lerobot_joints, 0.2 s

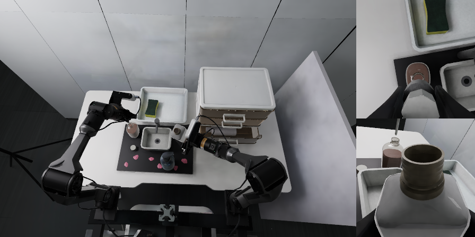R joints 31 92 -30 -43 -39 5, 277 -25 184, 47 80 -37, 88 -39 28, 67. L joints -11 82 -69 1 56 -3, 341 236 239, 41 -8 -91, -16 -99 1, 32. Camera -86 -45 1047, 46 3 -89, 4 -100 -1
{"right_j1.pos": 31.2, "right_j2.pos": 91.5, "right_j3.pos": -29.6, "right_j4.pos": -42.7, "right_j5.pos": -39.5, "right_j6.pos": 5.3, "right_grip.pos": 67, "left_j1.pos": -10.9, "left_j2.pos": 82.3, "left_j3.pos": -68.6, "left_j4.pos": 0.7, "left_j5.pos": 56.3, "left_j6.pos": -2.9, "left_grip.pos": 32}

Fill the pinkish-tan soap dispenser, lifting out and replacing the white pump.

{"right_j1.pos": 29.0, "right_j2.pos": 91.3, "right_j3.pos": -25.3, "right_j4.pos": -42.3, "right_j5.pos": -43.8, "right_j6.pos": 9.9, "right_grip.pos": 57, "left_j1.pos": -10.9, "left_j2.pos": 82.4, "left_j3.pos": -68.6, "left_j4.pos": 0.7, "left_j5.pos": 56.3, "left_j6.pos": -2.9, "left_grip.pos": 22}
